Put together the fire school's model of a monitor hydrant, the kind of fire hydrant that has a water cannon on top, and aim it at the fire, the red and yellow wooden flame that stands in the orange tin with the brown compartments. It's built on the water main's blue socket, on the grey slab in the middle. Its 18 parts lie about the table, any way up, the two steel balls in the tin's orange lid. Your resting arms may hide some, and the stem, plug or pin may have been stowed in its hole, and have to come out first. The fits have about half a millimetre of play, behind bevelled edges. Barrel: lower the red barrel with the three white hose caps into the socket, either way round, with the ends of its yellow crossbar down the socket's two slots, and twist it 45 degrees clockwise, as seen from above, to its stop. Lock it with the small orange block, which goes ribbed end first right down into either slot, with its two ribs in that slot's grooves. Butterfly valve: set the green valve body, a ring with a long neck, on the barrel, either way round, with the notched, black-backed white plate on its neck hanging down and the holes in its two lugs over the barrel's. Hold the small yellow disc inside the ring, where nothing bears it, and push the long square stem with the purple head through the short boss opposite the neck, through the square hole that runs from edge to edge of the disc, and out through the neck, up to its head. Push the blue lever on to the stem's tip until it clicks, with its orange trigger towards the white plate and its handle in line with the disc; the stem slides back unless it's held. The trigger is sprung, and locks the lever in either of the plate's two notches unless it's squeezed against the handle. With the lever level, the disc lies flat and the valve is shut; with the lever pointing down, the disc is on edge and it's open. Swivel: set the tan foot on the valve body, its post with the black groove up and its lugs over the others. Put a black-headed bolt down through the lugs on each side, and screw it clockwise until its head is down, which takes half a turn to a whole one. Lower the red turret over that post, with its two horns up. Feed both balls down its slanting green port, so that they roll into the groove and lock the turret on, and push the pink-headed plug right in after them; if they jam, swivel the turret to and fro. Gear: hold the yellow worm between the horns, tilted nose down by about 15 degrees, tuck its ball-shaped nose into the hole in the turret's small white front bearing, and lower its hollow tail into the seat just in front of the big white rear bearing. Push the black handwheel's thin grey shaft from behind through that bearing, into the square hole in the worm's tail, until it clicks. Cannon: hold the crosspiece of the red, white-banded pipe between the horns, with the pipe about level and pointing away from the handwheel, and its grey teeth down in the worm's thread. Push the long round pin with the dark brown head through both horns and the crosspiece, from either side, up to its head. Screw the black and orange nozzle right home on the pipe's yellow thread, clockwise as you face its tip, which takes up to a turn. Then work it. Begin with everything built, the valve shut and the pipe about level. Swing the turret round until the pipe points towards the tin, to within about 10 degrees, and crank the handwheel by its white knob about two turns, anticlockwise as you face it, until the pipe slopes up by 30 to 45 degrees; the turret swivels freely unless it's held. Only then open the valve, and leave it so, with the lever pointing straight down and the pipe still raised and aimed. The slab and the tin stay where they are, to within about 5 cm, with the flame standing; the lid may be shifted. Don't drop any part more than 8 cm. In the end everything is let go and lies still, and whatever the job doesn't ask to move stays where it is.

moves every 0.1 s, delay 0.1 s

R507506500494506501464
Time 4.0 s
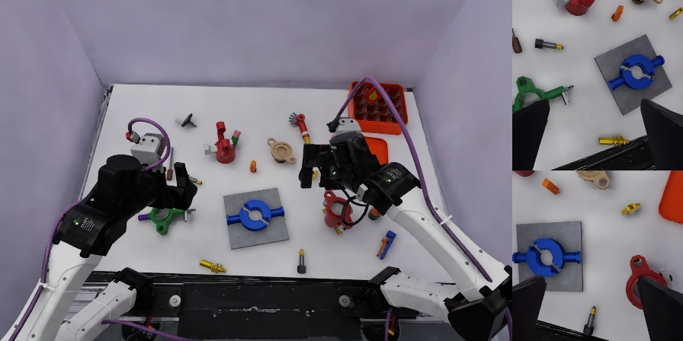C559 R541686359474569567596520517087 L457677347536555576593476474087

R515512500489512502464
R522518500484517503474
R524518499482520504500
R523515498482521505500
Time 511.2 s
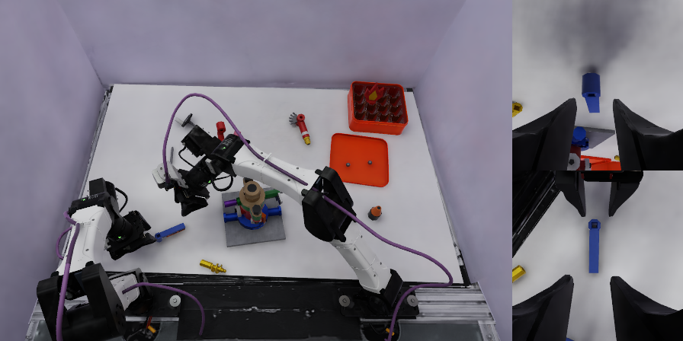C559 R451709345431557456447501585034 L428731332509599506448499586034

L500500497
hold
hold
hold
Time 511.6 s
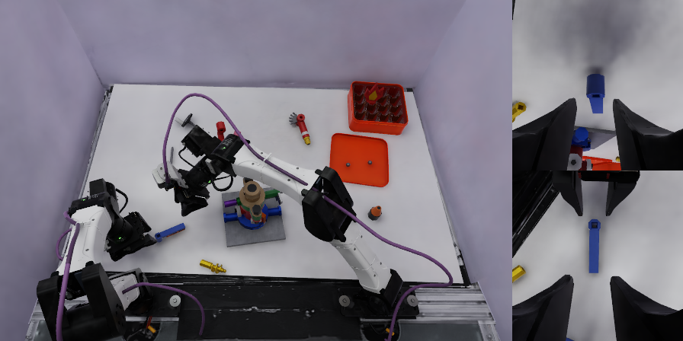C559 R451709345431557456447501585034 L428731331510599505448501586034

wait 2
L501506507502499501500
L503512513504499502500
L505518513504499502500
L507520513504499502500
L507518511503499501500
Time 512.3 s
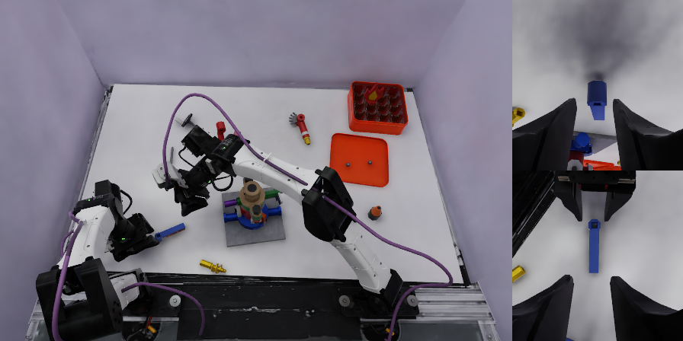C559 R451709345431557456447501585034 L430735332510599504449502586034

L507517509502499501500
L504511508
L501506508503498501500
L499501508504498501466
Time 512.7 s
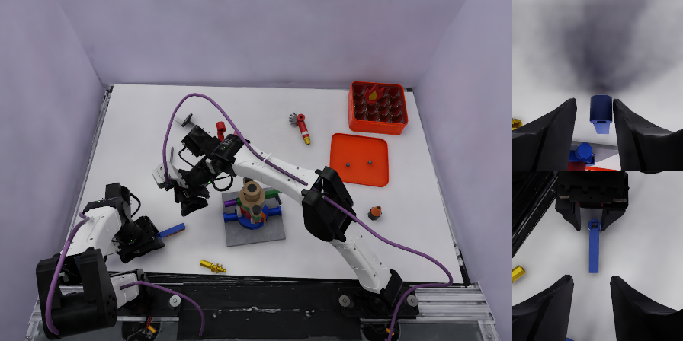C559 R451709345431557456447501585034 L432740332510600502450503586034

L499500507503499501466
L500500505502499501478
L500500505502499501481
L500500504502499501481
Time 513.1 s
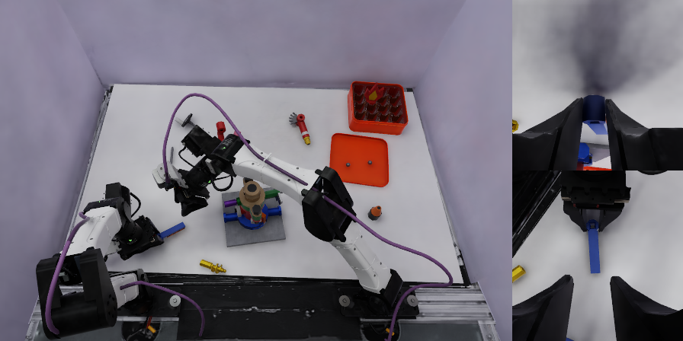C559 R451709345431557456447501585034 L432740333509600504449502586020

L500500504502499500481
L498495505
L497490506
L494482510
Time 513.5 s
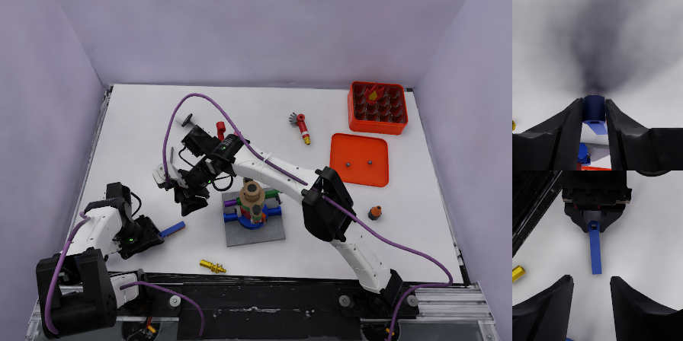C559 R451709345431557456447501585034 L432740333509600504449501586020

L492474515
L490468517
L491467514
L494477505497502499490
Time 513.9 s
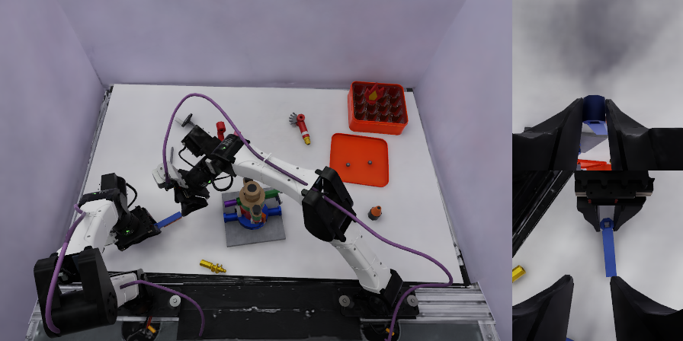C559 R451709345431557456447501585034 L430734338508599508447498585020

L498486499497502499490
L500494494497502499490
L500496495497502499490
L499496497
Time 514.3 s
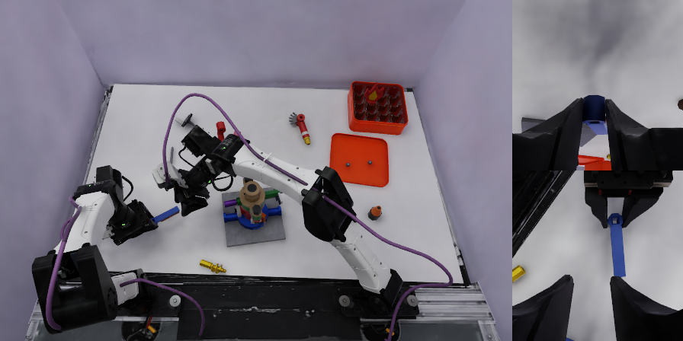C559 R451709345431557456447501585034 L429730340508599507447498585020

L499495498
L499495499
L499496501
L500498501
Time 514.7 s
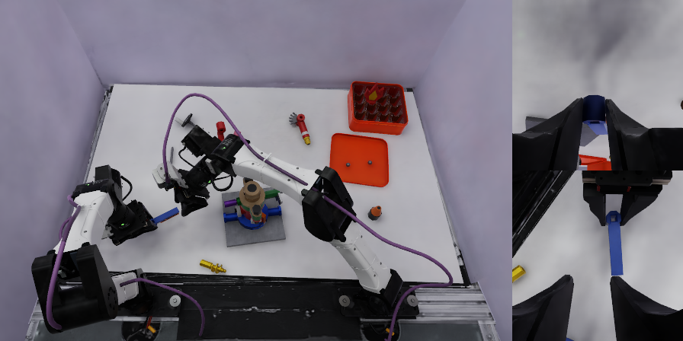C559 R451709345431557456447501585034 L428729339509599505449500586020

hold
hold
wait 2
R505492503501507498500
R509484506501515496500
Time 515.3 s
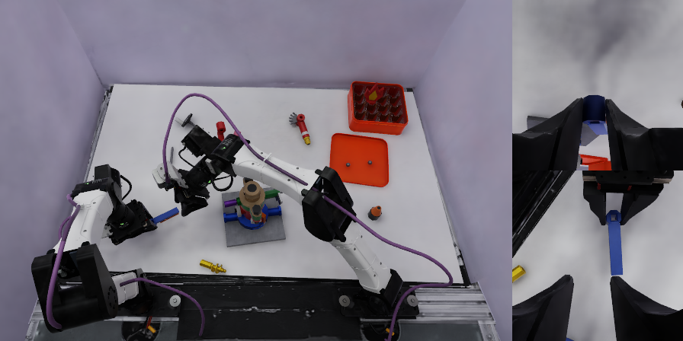C559 R451709345431557456447501585034 L428729339509600505449500586020

R516477510502522495500
R519460517505527498500
R519448523507530501500
R519447525507531503500
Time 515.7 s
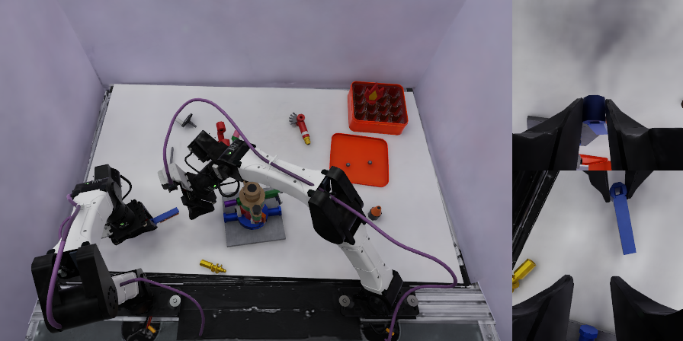C559 R457711345430563465461508592034 L428729339509600505449500586020

R521455528506532503500
R525464530504533502500
R526468531503534503500
R526466531503534504500
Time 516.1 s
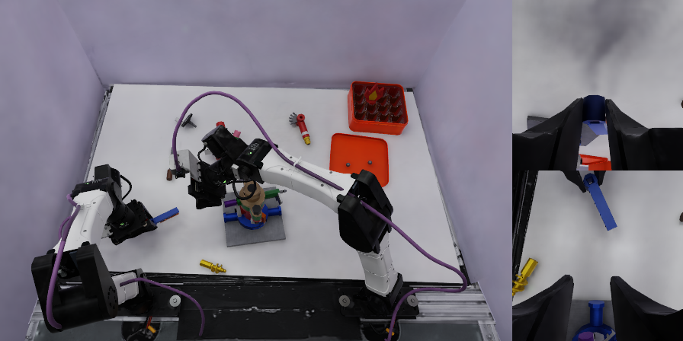C559 R464702350425564486486506599034 L428729339509600505449500586020

R526464531504533506500
R526462531504533507500
R527462531504533509500 L502492506
R527463530503533510500 L504484511
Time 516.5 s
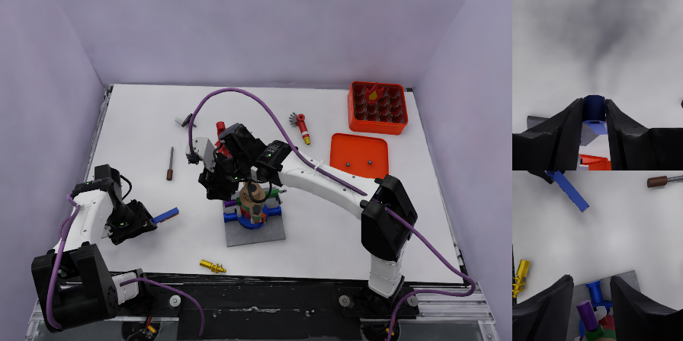C559 R472699354424565504510506599034 L428729339509600505449500586020

R528464530503533511500 L502479521503502503490
R527464530504533512500 L501480525504504505490
R525465529504531513500 L500483530506506507490
R524466527504529513500 L499484534507507509490
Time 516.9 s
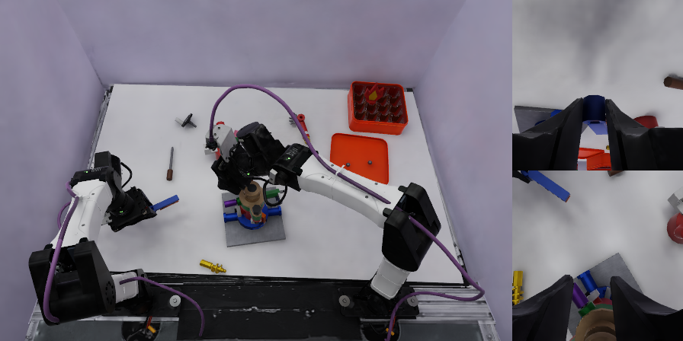C559 R481694360425561526539508592034 L428722348506599511452494587020

R520468526504525512500 L498485535509508509490
R520469524504524512500 L499484539511508510490
R520469523505523512500 L500484542512509511490
R521470522505523513500 L502483545513510512490
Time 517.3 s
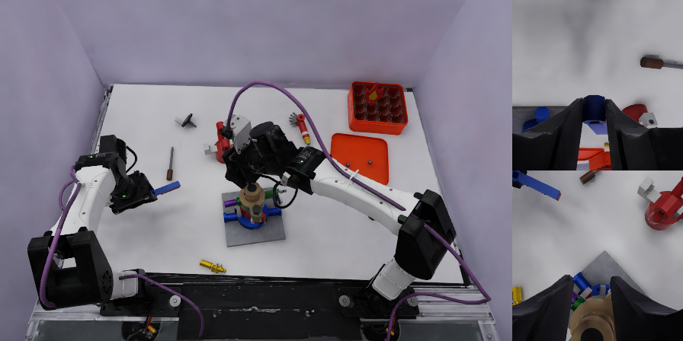C559 R487690365428557540556512582034 L428717358500598518458484590020

R522469523505523513500 L505482547515510511490
R521468523505522514500 L506481547516510511490
R521468523505522514500 L507480548516509511490
R516471519506518512500 L505485537513507509490
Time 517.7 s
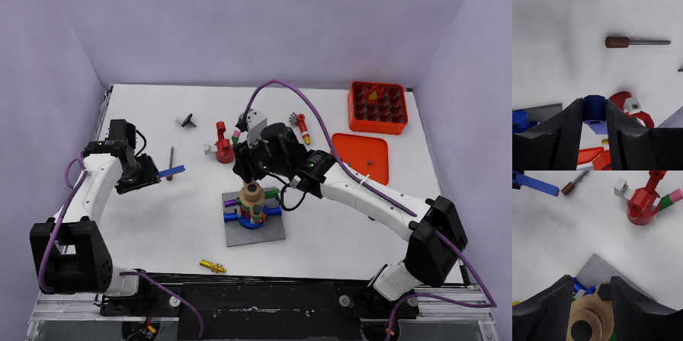C559 R493688368432552552568517572034 L430712371494595529469470590020

R517471518506518512500 L507484537513507509490
R518471519506518513500 L509482537514507509490
R521470520505520514500 L514478544516508509490
R518471518506517512500 L511481537514506507490
